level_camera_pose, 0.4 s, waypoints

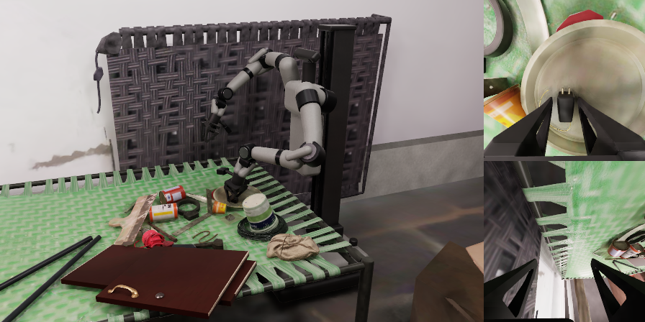R -189 654 2138, -45 88 -16, 31 -1 -95, 89. L -41 810 1748, -25 94 22, 63 -1 78, 42. Camera 848, 0 34 94, 100 0 0
R453664785455588484531499405089 L490702687475594522563499578042

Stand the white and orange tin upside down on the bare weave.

L489695687473594522562500578044
